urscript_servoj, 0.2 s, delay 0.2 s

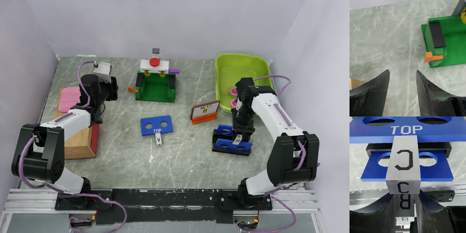R joints 6 86 65 -69 1 13, 218 -277 120, 2 0 -100, -13 -99 0, 22. L joints -9 87 44 23 2 1, 438 234 149, 92 -18 -35, -19 -98 0, 41. Camera -178 0 946, 51 -3 -86, -1 -100 4
servoj([0.1039, 1.5063, 1.1404, -1.1999, 0.0109, 0.2263]) # right
rq_move(193) # right
servoj([-0.1526, 1.5216, 0.7632, 0.4012, 0.0433, 0.0213]) # left
rq_move(140) # left

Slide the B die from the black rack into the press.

servoj([0.1303, 1.4764, 1.3384, -1.4093, 0.0170, 0.2626]) # right
rq_move(255) # right
rq_move(141) # left
